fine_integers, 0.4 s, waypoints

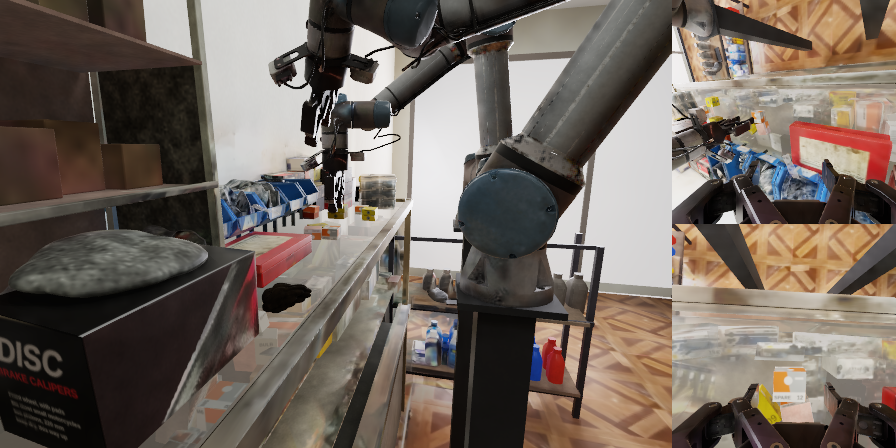R 418 -70 88, 0 0 -100, -5 100 0, 76. L 363 252 293, 31 -53 -79, 9 84 -54, 74. Camera 105 1018 264, 27 -94 -19, -96 -27 0
41778,-6965,8762,758,-31360,52,7592,36347,25177,29332,-17,26973,-8075,7358

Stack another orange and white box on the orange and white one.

42004,-6878,2244,778,-31376,30,7592,36340,25173,29321,-6,26958,-8075,7333
